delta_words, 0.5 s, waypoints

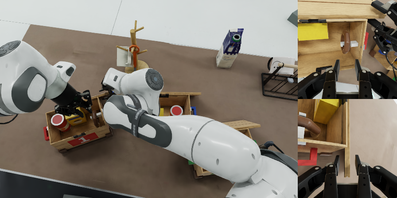R -199 779 418, -63 74 24, -30 -51 80, 34. L -244 712 305, 29 95 -8, 90 -25 35, 35. Camera 880, -1 89 45, 100 1 0

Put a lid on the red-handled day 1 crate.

R right 2 up 1 near 1 tipaway 0 open 1 L right 0 tipaway 0 close 1
